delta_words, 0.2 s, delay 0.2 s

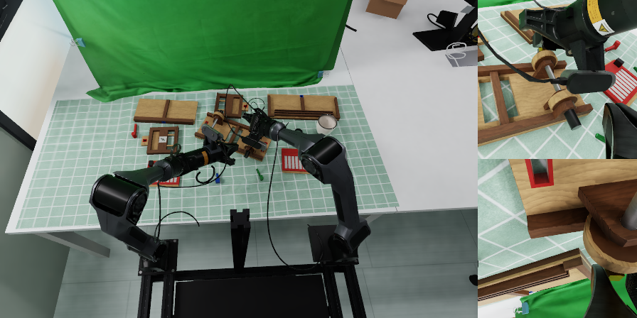R 95 882 649, 13 77 63, -91 -16 38, 21. L -10 804 485, 74 43 52, 66 -29 -69, 0. Camera 951, 1 88 48, 100 -1 0

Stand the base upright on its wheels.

R left 5 up 31 near 24 tipright 1 open 1 L right 0 tipaway 0
